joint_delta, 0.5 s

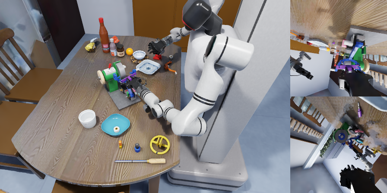R joints 0 94 -94 -36 -35 -104 195, 272 -220 231, 46 88 11, -70 44 -56, 11. L joints -14 -106 145 78 149 -19 -10, 366 -48 147, 61 -78 -17, 76 63 -19, 18. Camera 158 725 807, 11 -70 -71, -99 -15 -1

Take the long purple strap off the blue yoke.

R500500500500500500500499 L513492498513503515512482
